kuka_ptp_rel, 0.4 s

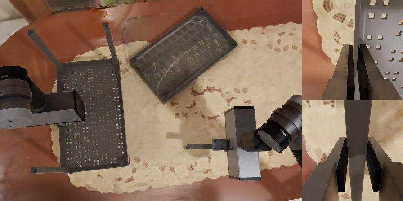R joints 126 -67 -120 -107 42 123 -49, 348 -278 83, 2 -1 -100, 100 1 2, 13. L joints -131 -80 161 -101 -50 104 -84, 406 149 103, -13 -1 -99, 10 -99 -1, 3. Camera 301 -69 872, 21 -2 -98, -1 -100 1

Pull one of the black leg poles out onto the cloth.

R: PTP_REL {A1 -0.32, A2 3.09, A3 -2.02, A4 -0.06, A5 -4.07, A6 1.76, A7 -1.81}
R: GRIP(0.0)
L: GRIP(0.0)
